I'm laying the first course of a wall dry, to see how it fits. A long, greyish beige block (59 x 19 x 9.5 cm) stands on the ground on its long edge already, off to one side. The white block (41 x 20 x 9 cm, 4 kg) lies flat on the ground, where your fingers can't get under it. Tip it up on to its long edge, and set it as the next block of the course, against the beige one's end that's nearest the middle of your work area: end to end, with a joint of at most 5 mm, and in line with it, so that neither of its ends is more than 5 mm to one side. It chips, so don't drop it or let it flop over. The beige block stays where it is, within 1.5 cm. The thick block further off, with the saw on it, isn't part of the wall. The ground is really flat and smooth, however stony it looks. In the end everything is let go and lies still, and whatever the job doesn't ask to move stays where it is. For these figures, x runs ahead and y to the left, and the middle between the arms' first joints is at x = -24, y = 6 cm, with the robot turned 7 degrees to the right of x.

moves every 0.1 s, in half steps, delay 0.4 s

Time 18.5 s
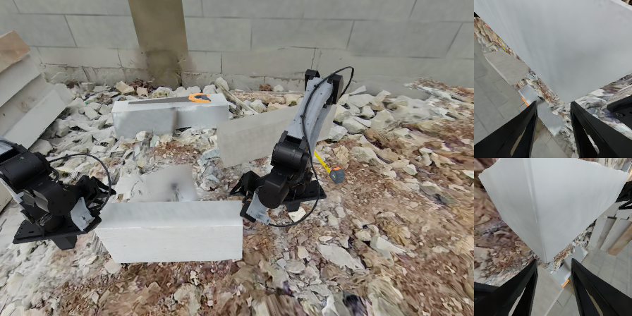C540 R498643373433570525428430500050 L402641370545573551431565467050

R515494503497506495500 L464496481459456518500
R515492505495506495500 L463494479461456520500
R517488505493510493540 L467492476461456520540
R520486506491514494540 L473490475461456518540
R519486504486524489529 L477494478465464517529
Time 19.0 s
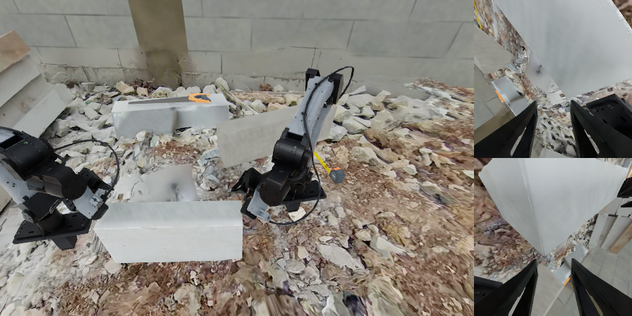C540 R499641374433570526428430502050 L401638369531584544444554437050

R519488502478532484510 L481496477471474516509
R516494499475538478505 L482500479476484515505
R516500499473544475500 L484500479482490514500
R516506497473546475500 L484502481484492513500
R515508495472546473500 L484500483486494513500
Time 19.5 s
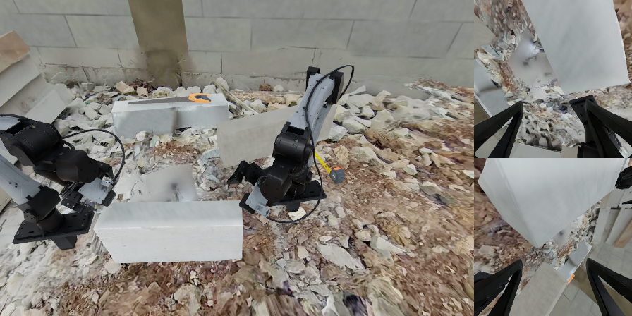C540 R500637374435572526429431513095 L400635368518592534463539416095

R515508493472546473500 L485500485488494513500
R515506491472546473500 L485500485488494511500
R514506487473546475500 L487500484488496511500
R513506485473546475500 L485500487488496511500
R511508484473546475500 L487500484488496513500
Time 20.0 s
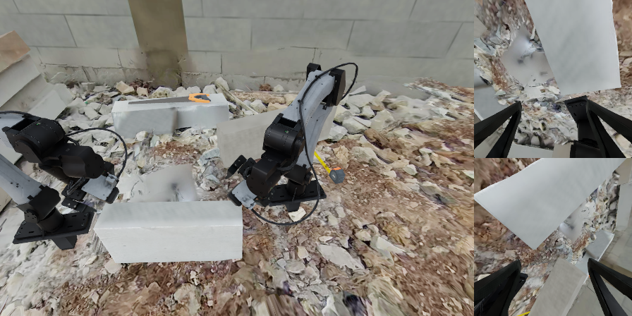C540 R499634372449581528431442543098 L401635368515594530468533411097

R511506484473548475500 L487500484488496513500
R509506482475548474500 L489500484488496513500
R508506480474548472500 L489500484488496511500
R503508475474548472500 L490498482486494511500
R501510473472548473500 L492498479486494511500
